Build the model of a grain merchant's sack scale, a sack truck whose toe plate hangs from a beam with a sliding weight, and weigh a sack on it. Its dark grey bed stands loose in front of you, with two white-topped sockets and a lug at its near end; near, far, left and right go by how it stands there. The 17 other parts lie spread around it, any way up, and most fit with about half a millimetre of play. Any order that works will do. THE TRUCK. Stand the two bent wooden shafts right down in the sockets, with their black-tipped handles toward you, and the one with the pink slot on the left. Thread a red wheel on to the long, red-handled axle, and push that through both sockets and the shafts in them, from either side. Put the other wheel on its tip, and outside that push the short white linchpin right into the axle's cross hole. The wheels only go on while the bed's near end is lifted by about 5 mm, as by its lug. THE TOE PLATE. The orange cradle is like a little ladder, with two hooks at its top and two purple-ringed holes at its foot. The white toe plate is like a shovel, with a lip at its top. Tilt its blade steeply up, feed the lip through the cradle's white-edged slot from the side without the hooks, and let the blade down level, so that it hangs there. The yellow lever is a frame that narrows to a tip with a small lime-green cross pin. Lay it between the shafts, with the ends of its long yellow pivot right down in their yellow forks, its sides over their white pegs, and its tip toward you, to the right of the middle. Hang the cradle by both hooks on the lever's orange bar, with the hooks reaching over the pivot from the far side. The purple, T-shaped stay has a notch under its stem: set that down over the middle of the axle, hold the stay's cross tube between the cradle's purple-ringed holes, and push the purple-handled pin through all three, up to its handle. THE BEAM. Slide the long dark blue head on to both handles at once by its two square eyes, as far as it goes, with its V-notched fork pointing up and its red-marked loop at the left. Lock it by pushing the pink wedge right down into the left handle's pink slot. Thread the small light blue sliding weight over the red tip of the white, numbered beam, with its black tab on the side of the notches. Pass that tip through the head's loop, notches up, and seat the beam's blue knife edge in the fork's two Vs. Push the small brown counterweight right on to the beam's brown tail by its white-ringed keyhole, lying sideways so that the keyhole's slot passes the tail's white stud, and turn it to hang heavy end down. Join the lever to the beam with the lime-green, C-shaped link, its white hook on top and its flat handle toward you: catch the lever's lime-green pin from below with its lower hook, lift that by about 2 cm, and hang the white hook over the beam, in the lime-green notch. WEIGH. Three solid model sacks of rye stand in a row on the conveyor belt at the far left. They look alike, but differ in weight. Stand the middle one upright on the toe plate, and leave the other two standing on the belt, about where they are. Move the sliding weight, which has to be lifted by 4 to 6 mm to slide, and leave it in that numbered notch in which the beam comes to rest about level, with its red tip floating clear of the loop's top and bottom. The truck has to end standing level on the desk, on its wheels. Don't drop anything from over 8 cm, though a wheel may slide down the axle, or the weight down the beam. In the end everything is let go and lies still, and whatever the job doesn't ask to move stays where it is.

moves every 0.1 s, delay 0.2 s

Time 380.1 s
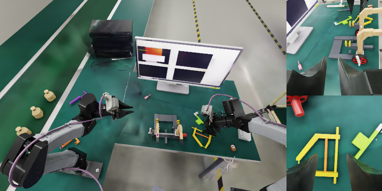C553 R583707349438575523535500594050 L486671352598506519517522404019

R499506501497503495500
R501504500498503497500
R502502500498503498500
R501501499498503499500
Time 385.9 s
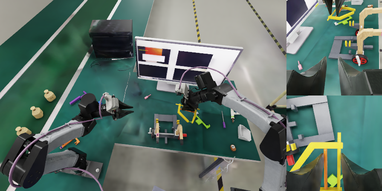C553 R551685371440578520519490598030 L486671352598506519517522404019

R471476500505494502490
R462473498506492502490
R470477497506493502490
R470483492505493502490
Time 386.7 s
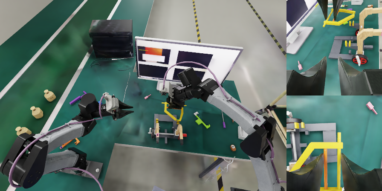C553 R531679366439578514506487599030 L486671352598506519517522404019

R493510489495499498490
R495508491496501500490
R495504492497501501490
R497503491
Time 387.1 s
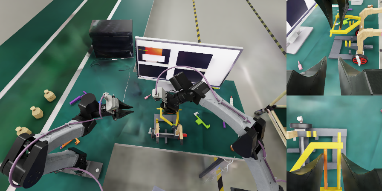C553 R527686362441580508503492600030 L486671352598506519517522404019

R498496493
R500492494
R499486495501500503490
R499482494502500504490
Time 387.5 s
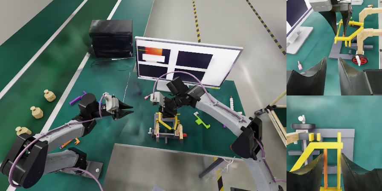C553 R526693360443582505503496600030 L486671352598506519517522404019

R499479495503500504490
R500478495503500504490
R500474496503500504490
R500472498503501504490
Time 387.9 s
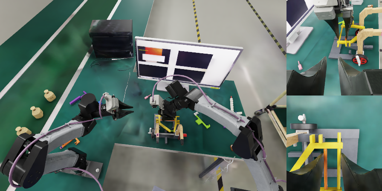C553 R526697358444582504502497600030 L486671352598506519517522404019

R501472499503501504490
R501472499503501504490
R501471499503501504490
R501474500503500504490
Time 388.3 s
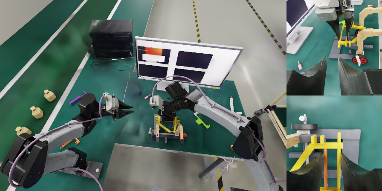C553 R526696358443582504503497600030 L486671352598506519517522404019

R500481500502500503490
R500493500
R500502500
R500504501
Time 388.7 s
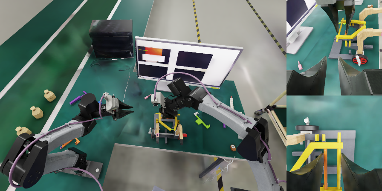C553 R526689358441580507503493600030 L486671352598506519517522404019

R499503501
R499503501
R499503501
R499503501
R499503501
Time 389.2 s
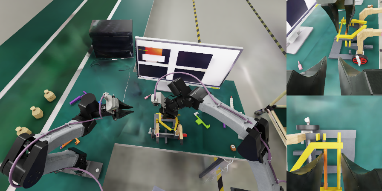C553 R526689358440580507503494600030 L486671352598506519517522404019

R499503501
R499502501
R499502501
R499502498
R500503495
R501504494
R502505491
R502502488
R501498487
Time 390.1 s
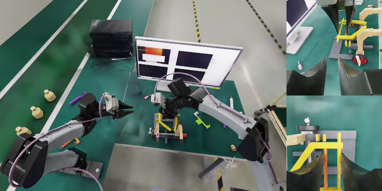C553 R526691357441580506503495600030 L486671352598506519517522404019

R500491486
R500486486
R501484488503501502490
R501486488503501501490
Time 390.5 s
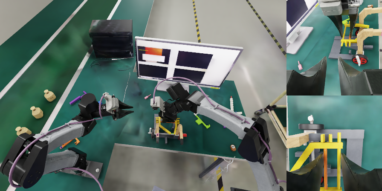C553 R526695354442581504502497600030 L486671352598506519517522404019

R502488489
R502490489
R502490490
R502490491
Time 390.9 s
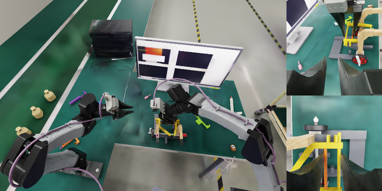C553 R525694352441581505503495600030 L486671352598506519517522404019

R501490491
R501490491
R501490491
R501490491
R500491491
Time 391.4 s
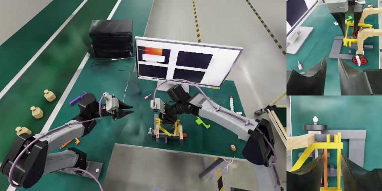C553 R526694352442581507504494600030 L486671352598506519517522404019

R500492493
R499495495
R499498497
R501502501
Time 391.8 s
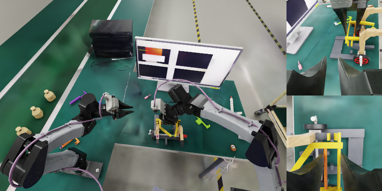C553 R525691350441580507504493600030 L486671352598506519517522404019

R503504504
R503504504
R503503504
R502503504
R502503503
R501503503
R501502503
R501503503
R502503500
R502503497499500499490
R501503497
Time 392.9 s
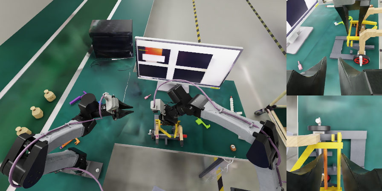C553 R525691349441580507503494600030 L486671352598506519517522404019

R499499498
R499499498
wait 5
R499502499
R499504499499500499490
R499507499
R499509500
R499509500
R499512500498500498490
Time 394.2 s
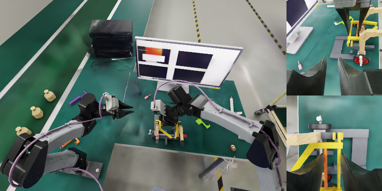C553 R526692348442581506503496600030 L486671352598506519517522404019

R499515500498500498490
R499515501
R499515501498500498490
R499515500498500498490
R499515500
R499515500498500498490
R499515500498500498490
R499514500
R499510501
R500505501
R500502501
R500503500
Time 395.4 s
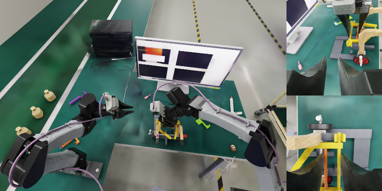C553 R526695348443582504503497600030 L486671352598506519517522404019

R500503500
R500503501
R500502500
R500502500
R501502500
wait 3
R501502500500500499514
R500502500500500499512
R500501500500500499510
R500495500
R499489501
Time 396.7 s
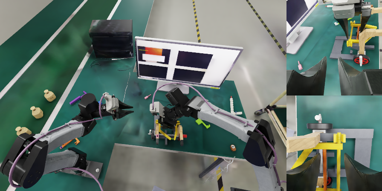C553 R526698348444583503503499600041 L486671352598506519517522404019

R498489501
R502480501
R505470501502500503500
R512455503502500504515
R518440503503500504515
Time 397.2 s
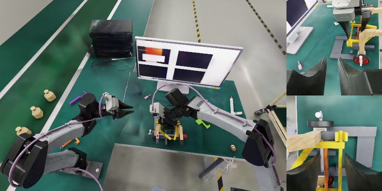C553 R527698347446584502503500600041 L486671352598506519517522404019

R527426506504500506540
R533420507506500508532
R537434507503505505518
R538450506499510503500
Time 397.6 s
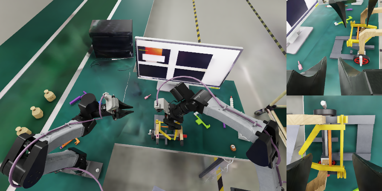C553 R536683347448585501505502600087 L486671352598506519517522404019

R527469504498509502500
R525482504495513500500
R525487504493518498500
R527490505493522497500
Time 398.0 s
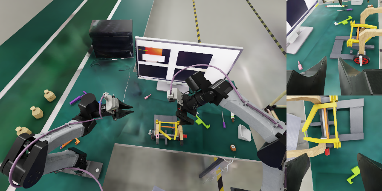C553 R546674348448586503513504599087 L486671352598506519517522404019

R527491508493525497500
R527494506493526497500
R528498505492527496500
R528501503491527495500
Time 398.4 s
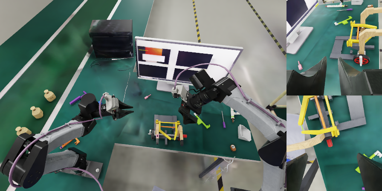C553 R554675350454589506535512593087 L486671352598506519517522404019

R528504503491528495500
R528505502491528494500
R528505502492528494500
R527503502493528495500
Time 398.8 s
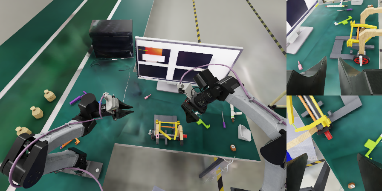C553 R562678350462592508558518579087 L486671352598506519517522404019

R528504502493528495500
R528502502493529495500
R528501501494529495500
R527502501495529494500
